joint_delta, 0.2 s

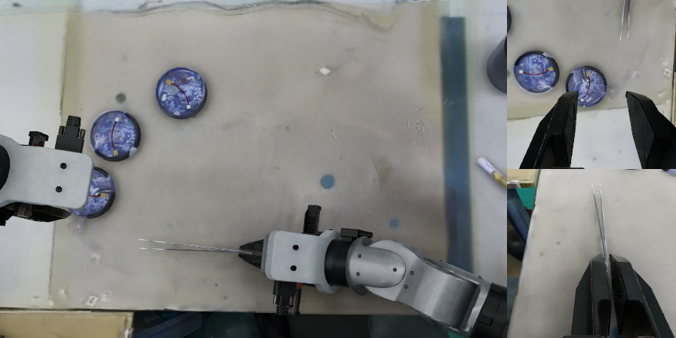R joints 2 -31 42 -21 8 14 18, 167 29 20, 39 82 -42, 90 -44 -1, 4. L joints -92 69 -86 16 -22 -5 -84, 281 172 125, -16 -19 -97, -90 44 6, 35. Camera 140 -54 713, 17 6 -98, -33 -94 -12

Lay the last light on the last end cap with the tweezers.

R501499501499499499499496 L500500500500500500500501
